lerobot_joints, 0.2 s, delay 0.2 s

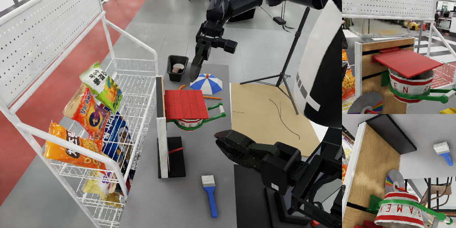R joints -58 -71 71 -98 32 -42 2, 444 -129 244, 28 86 -43, 6 43 90, 33. L joints -67 123 -88 -136 -8 -23 7, 362 269 363, 73 -61 -30, -29 11 -95, 21. Camera 433 588 763, 9 -69 -71, -99 -13 -1
{"right_j1.pos": -58.3, "right_j2.pos": -70.8, "right_j3.pos": 70.9, "right_j4.pos": -97.7, "right_j5.pos": 32.4, "right_j6.pos": -42.1, "right_j7.pos": 2.2, "right_grip.pos": 35, "left_j1.pos": -66.7, "left_j2.pos": 122.8, "left_j3.pos": -87.7, "left_j4.pos": -136.1, "left_j5.pos": -8.5, "left_j6.pos": -22.7, "left_j7.pos": 7.4, "left_grip.pos": 23}

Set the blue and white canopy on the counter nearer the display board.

{"right_j1.pos": -62.6, "right_j2.pos": -72.8, "right_j3.pos": 71.7, "right_j4.pos": -93.6, "right_j5.pos": 32.0, "right_j6.pos": -51.1, "right_j7.pos": 12.7, "right_grip.pos": 36, "left_j1.pos": -66.7, "left_j2.pos": 122.8, "left_j3.pos": -87.7, "left_j4.pos": -136.1, "left_j5.pos": -8.5, "left_j6.pos": -22.7, "left_j7.pos": 7.4, "left_grip.pos": 23}
